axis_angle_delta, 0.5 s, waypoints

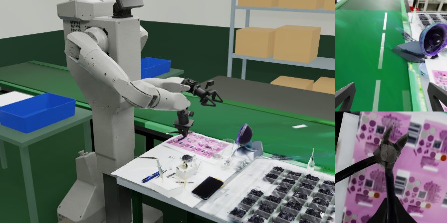R 354 200 34, -3 25 -97, 99 16 1, 8. L 428 439 173, 94 0 -35, 0 -100 -2, 89. Camera 1367 -1445 880, -53 77 -34, 82 57 0

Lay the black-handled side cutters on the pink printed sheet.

right position: -0.2 0.4 -1.6; rotation: 0.70 0.45 0.56 0.4; gripper: 0.0
left position: 0.0 0.0 0.0; rotation: 0.15 0.21 0.96 0.1
